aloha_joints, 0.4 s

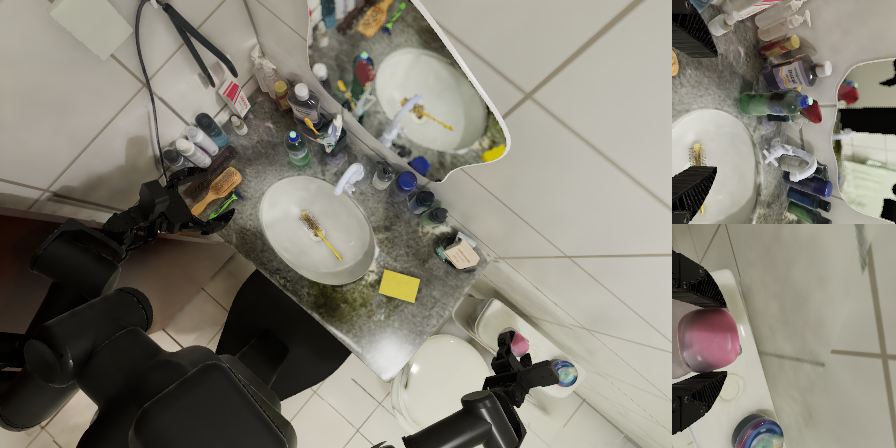R joints -7 -20 -22 -78 -10 45 11, 476 -539 -33, 63 -19 -75, -29 -96 1, 67. L joints 58 9 48 -160 30 46 -28, 264 338 226, 79 -19 -59, -24 -97 1, 105. Camera 317 25 1070, 7 7 -100, 65 -76 -1
[1.019, 0.164, 0.832, -2.791, 0.524, 0.806, -0.491, 1.00, -0.118, -0.344, -0.380, -1.359, -0.171, 0.790, 0.187, 0.64]

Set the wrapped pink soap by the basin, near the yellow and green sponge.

[1.019, 0.164, 0.832, -2.791, 0.524, 0.806, -0.491, 1.00, -0.093, -0.364, -0.371, -1.407, -0.222, 0.809, 0.159, 0.24]
